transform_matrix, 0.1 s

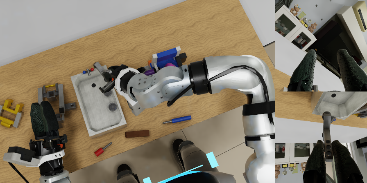R 346 43 175, 62 29 -73, -35 93 8, 10. L 301 203 261, 95 -19 25, -31 -62 72, 29. Camera 85 78 951, 24 -10 -97, -38 -92 0
right matrix: -0.702 -0.349 0.621 0.346 -0.204 0.934 0.295 0.043 -0.682 0.080 -0.727 0.175; gripper: 0.010
left matrix: -0.018 -0.311 0.950 0.301 0.763 -0.619 -0.188 0.203 0.646 0.721 0.248 0.261; gripper: 0.029

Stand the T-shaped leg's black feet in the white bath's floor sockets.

right matrix: -0.776 -0.261 0.574 0.344 -0.146 0.960 0.239 0.049 -0.614 0.101 -0.783 0.159; gripper: 0.000
left matrix: -0.061 -0.252 0.966 0.300 0.753 -0.647 -0.122 0.238 0.655 0.720 0.229 0.252; gripper: 0.030
